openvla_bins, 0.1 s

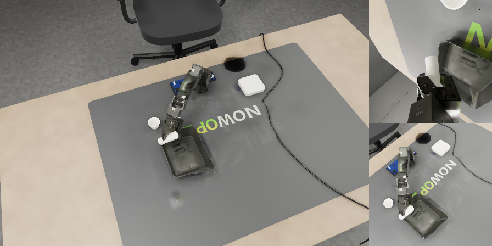R -47 35 783, -30 92 23, 74 7 67, 21. Camera 763, 0 -53 -85

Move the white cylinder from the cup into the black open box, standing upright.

135 129 128 117 157 130 0
